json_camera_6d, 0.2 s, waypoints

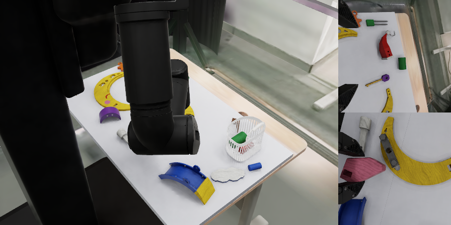R -50 75 1126, -1 74 68, 81 41 -43, 51. L -160 -235 1316, 53 46 72, 38 62 -68, 107. Camera 898, 0 -73 -68
{"right": {"position": [-0.050, 0.075, 1.126], "rotation": [0.591, -0.540, 0.599, 0.806, 0.407, -0.430], "gripper": 0.051}, "left": {"position": [-0.160, -0.235, 1.316], "rotation": [0.757, -0.635, -0.154, 0.385, 0.624, -0.680], "gripper": 0.107}}

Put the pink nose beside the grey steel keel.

{"right": {"position": [-0.038, 0.059, 1.130], "rotation": [0.451, -0.602, 0.659, 0.893, 0.305, -0.331], "gripper": 0.010}, "left": {"position": [-0.160, -0.235, 1.316], "rotation": [0.757, -0.634, -0.154, 0.385, 0.624, -0.680], "gripper": 0.108}}
